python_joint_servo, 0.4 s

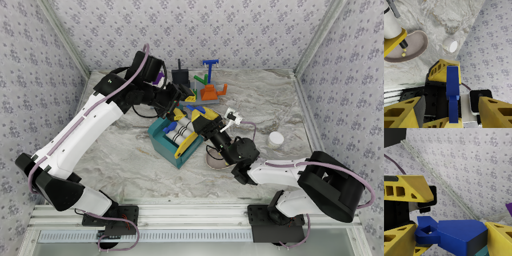R joints 51 81 24 76 13 40, 273 -26 296, 75 58 32, 61 -42 -67, 59. L joints -36 88 96 -56 30 -78, 278 14 321, 20 -73 -65, 44 -53 73, 47. Camera -112 -3 855, 50 1 -86, 0 -100 -1
right.servo_j([0.896, 1.414, 0.424, 1.328, 0.224, 0.705])
right.gripper.move(0.059)
left.servo_j([-0.624, 1.536, 1.667, -0.969, 0.521, -1.354])
left.gripper.move(0.047)

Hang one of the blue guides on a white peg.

right.servo_j([0.896, 1.410, 0.424, 1.328, 0.224, 0.705])
right.gripper.move(0.017)
left.servo_j([-0.624, 1.536, 1.667, -0.969, 0.520, -1.357])
left.gripper.move(0.050)
